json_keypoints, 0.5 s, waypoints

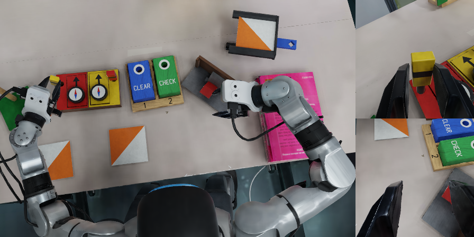R 286 -114 142, 11 75 -65, 99 -12 3, 47. L 394 285 113, 91 -30 -28, -38 -89 -25, 22. Camera 81 0 921, 22 -2 -97, -10 -100 0
{"right": {"points": [273.3, -203.4, 220.9, 253.3, -109.6, 141.5, 319.3, -117.6, 143.3]}, "left": {"points": [285.1, 321.1, 147.3, 386.3, 265.7, 108.0, 402.3, 303.6, 118.7]}}

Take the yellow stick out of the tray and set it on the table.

{"right": {"points": [273.4, -203.4, 220.8, 252.7, -109.5, 141.4, 320.0, -117.6, 143.2]}, "left": {"points": [271.0, 332.0, 167.7, 349.8, 265.7, 104.5, 368.5, 278.1, 121.0]}}
